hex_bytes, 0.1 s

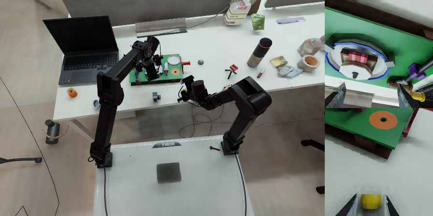R 120 867 561, -35 63 69, 88 -2 47, 34. L -91 793 682, -3 92 40, -94 11 -32, 68. Camera 886, -1 89 46, 100 2 0

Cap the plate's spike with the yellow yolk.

8008008007FA801806FFF7F784B7D87C38007183AA
